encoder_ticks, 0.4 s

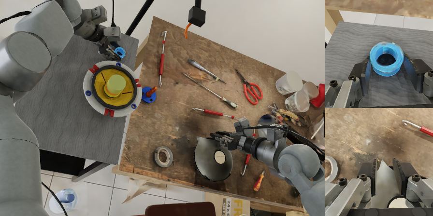R joints -47 -6 -3 118 82 -41 -6, 420 -318 142, 40 25 -88, 52 -86 0, 24. L joints -10 -75 85 -26 -73 -8 55, 683 31 11, 18 -72 -67, -97 -24 0, 42. Camera 82 235 926, 40 -37 -84, 11 -89 44
1508,1981,2019,3395,2978,1582,1984,24,1929,1195,3012,1749,1222,1956,2669,42

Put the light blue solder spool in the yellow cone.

1508,1981,2019,3395,2978,1582,1984,24,1911,1209,3013,1717,1222,1971,2661,0
